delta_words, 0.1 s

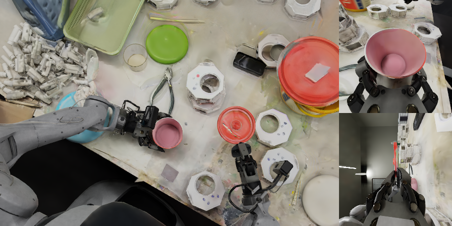R 215 1036 99, -21 1 98, 0 100 -1, 5. L -8 1125 141, 92 31 -22, -21 -9 -97, 98. Camera 1167, 0 98 19, 100 0 0

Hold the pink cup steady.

R right 1 up 3 away 2 tipaway 0 close 5 L right 0 tipaway 0 close 41
